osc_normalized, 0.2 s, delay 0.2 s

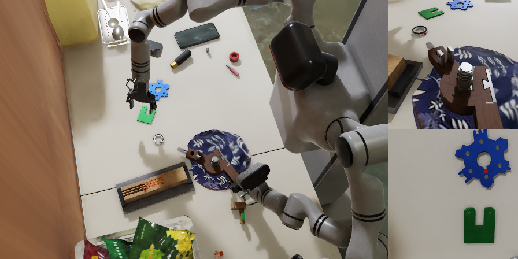R 456 -214 99, 13 22 -97, -87 49 -1, 64. L 200 66 25, 28 -65 -71, -92 -39 0, 40. Camera 436 542 1385, -9 -44 -89, -98 21 0

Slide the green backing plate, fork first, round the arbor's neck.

[-0.008, -0.022, -0.062, 0.002, -0.005, 0.000, -1.00, 0.004, 0.001, 0.002, 0.000, 0.000, 0.000, -0.28]
